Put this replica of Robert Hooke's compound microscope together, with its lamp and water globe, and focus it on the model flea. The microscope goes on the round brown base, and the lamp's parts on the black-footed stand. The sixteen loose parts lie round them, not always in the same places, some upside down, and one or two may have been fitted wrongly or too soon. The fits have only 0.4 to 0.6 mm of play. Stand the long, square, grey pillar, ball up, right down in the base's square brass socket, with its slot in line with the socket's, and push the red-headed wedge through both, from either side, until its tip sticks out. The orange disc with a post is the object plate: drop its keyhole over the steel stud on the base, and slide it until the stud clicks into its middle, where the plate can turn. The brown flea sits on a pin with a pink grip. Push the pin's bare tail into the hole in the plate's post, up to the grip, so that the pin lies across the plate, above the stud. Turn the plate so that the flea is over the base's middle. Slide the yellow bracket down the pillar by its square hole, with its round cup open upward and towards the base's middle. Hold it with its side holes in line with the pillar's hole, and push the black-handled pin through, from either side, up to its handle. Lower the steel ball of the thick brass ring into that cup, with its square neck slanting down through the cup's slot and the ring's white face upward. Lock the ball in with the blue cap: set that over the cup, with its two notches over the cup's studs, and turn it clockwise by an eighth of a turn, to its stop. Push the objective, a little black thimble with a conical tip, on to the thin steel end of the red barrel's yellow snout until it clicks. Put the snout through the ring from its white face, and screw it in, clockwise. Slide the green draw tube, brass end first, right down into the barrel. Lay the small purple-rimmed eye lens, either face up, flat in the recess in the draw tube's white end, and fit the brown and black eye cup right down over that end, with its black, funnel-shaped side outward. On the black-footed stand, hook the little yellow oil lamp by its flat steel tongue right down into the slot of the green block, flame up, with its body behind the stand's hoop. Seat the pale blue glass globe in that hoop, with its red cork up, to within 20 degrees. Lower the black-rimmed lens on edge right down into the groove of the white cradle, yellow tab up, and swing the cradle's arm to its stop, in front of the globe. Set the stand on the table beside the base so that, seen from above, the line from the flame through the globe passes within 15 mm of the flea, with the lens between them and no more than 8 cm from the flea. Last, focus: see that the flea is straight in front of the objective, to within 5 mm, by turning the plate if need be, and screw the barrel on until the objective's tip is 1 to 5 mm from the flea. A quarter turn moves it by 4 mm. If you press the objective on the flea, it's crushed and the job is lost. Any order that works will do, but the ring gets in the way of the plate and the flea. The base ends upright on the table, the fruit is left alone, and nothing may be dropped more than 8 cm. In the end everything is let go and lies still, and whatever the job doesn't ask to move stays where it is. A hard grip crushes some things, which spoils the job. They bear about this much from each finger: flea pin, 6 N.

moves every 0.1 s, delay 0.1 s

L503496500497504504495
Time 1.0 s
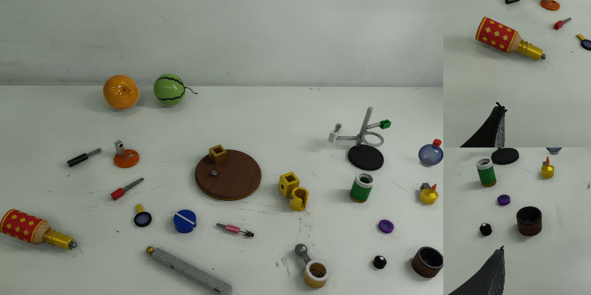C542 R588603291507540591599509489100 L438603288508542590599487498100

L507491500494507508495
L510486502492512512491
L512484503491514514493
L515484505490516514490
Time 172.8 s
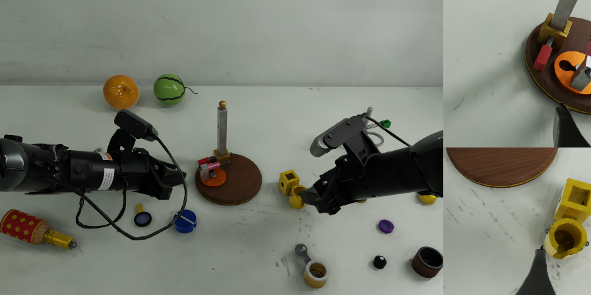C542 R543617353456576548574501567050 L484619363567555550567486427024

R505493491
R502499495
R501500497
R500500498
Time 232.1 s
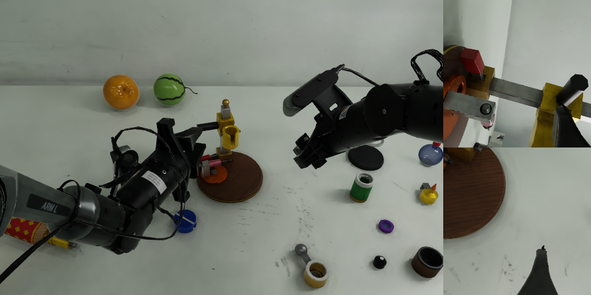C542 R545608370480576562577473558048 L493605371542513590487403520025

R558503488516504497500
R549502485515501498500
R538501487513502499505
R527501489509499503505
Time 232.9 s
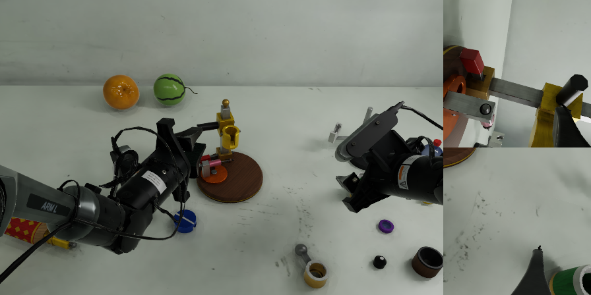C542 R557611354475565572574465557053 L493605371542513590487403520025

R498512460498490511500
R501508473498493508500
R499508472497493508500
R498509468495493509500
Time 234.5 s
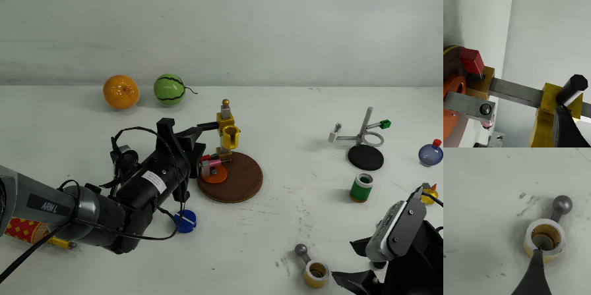C542 R547618319443565550562495578053 L493605371542513590487403520025

R502503485496498505500
R502503486496499505500
R502502489496499505500
R503502491497500504500
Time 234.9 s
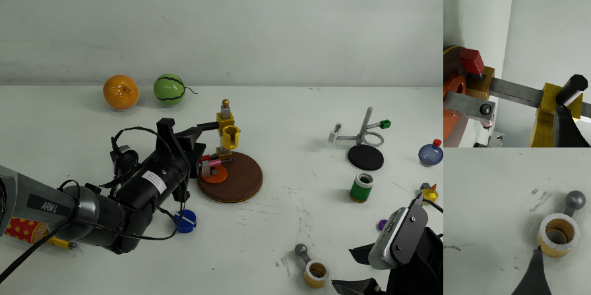C542 R547619317441565548561497579053 L493605371542513590487403520025

R504501493497500504500
R504502494498500503500
R504502494498500503500
R504502494498500503500
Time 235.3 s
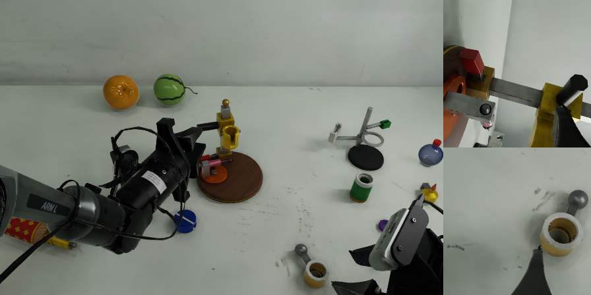C542 R547619316441565548562498579053 L493605371542513590487403520025

R502502495498499503500
R501501496
R500501498
R500502499
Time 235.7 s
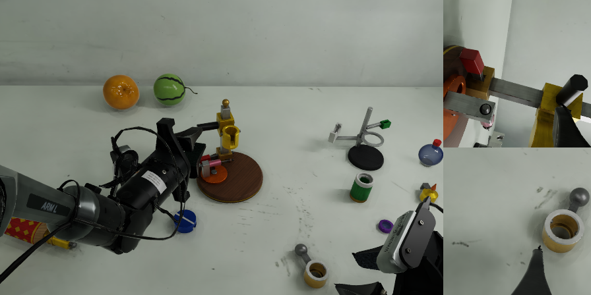C542 R547618315439564546561500580053 L493605371542513590487403520025

R501502499
R501502500
hold
hold
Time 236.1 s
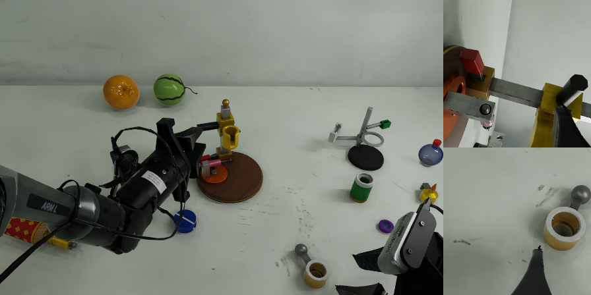C542 R548619315439564546561501579053 L493605371542513590487403520025

hold
hold
R493505505
R487511510
R483515514
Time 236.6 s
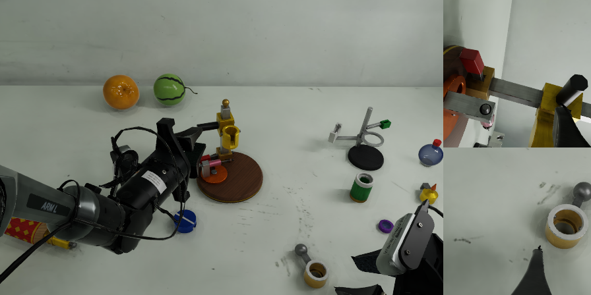C542 R547621315439565545561502580053 L493605371542513590487403520025

R484513517
R488509515
R489506513
R490505512
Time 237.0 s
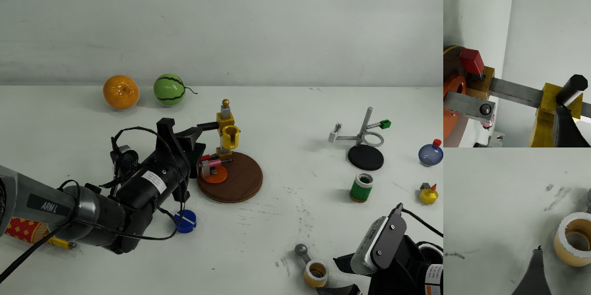C542 R543626318439565544561503580053 L493605371542513590487403520025

R490504511
R491503510
R492501509
R493501509
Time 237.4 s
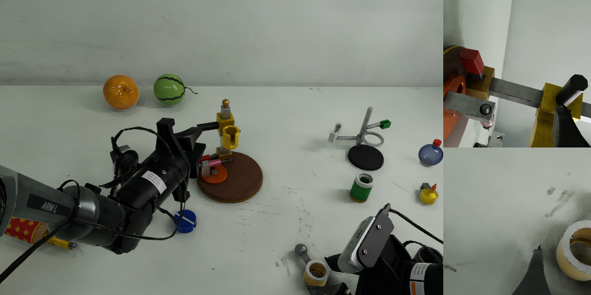C542 R540628320439566545561502579053 L493605371542513590487403520025

R492501509
R492501508
R493499507
R495498506
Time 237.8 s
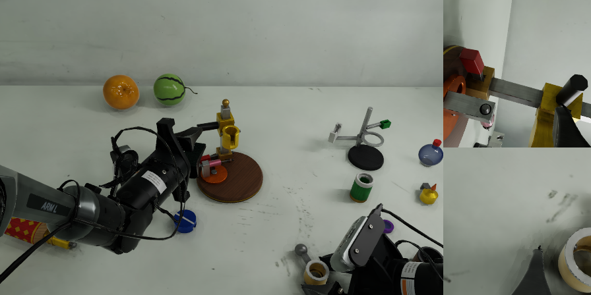C542 R539630321439566545561502579053 L493605371542513590487403520025

R497497505
R497496505
R497496504
R497496504
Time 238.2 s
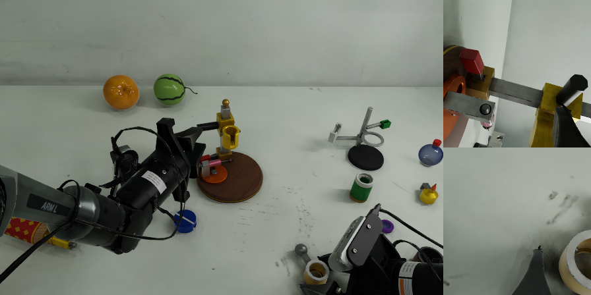C542 R538630321439566545561502579053 L493605371542513590487403520025

R498497503
R498498503
R499498502
hold
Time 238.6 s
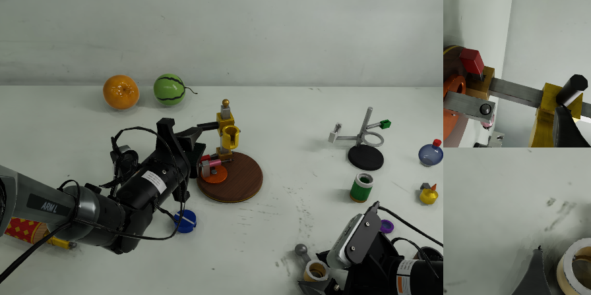C542 R538630322439565546561501579053 L493605371542513590487403520025

hold
hold
R500500500500501500460
R500500500500501500460
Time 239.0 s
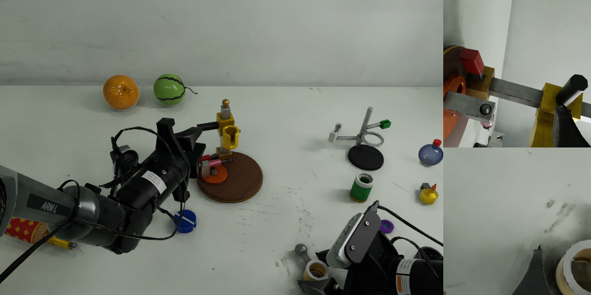C542 R538629322439565546561501579039 L493605371542513590487403520025

R500500500500501500461
R501500499500500500467
R501500499500500500467
R501500499500500500467
